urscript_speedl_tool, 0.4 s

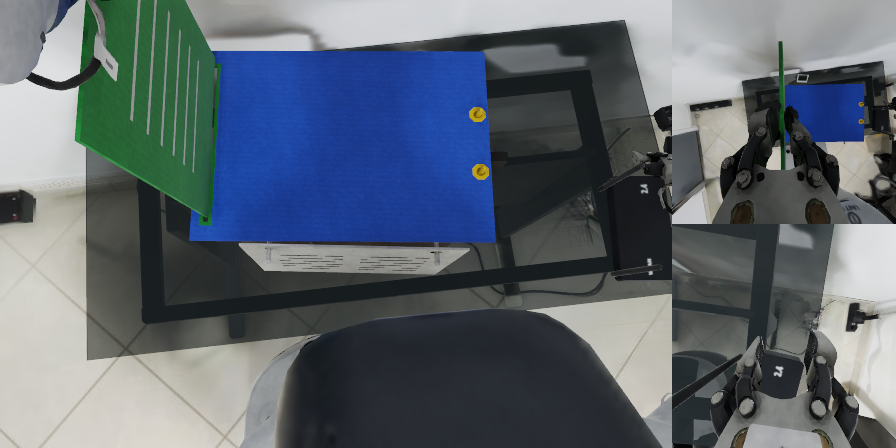R 624 985 352, -10 80 59, 97 -6 24, 59. L -184 366 298, -1 74 67, 100 1 0, 4. Camera 1056, 0 98 20, 100 0 0

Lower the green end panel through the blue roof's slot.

speedl(in_tool([0.000, 0.000, 0.000, 0.00, 0.00, 0.00]), a=5) # right
rq_move(128) # right
speedl(in_tool([-0.016, -0.004, 0.011, 0.00, 0.00, 0.00]), a=5) # left
rq_move(255) # left
